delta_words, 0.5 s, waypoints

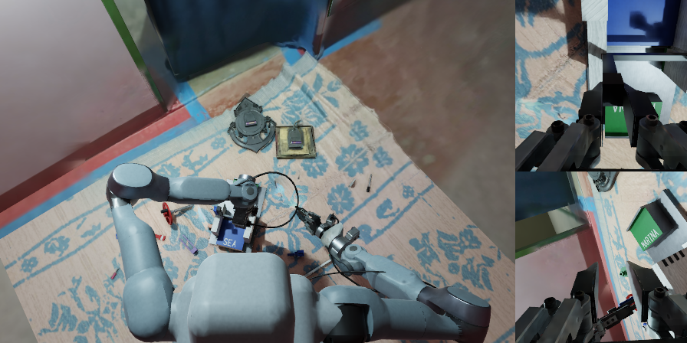R 152 1284 311, -61 41 68, 8 88 -46, 26. L -49 1328 302, 0 100 -2, -97 1 23, 15. Camera 1555, 0 94 35, 100 0 0

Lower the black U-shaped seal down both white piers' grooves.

R right 0 tipaway 0 open 1 L down 24 tipaway 0 close 15
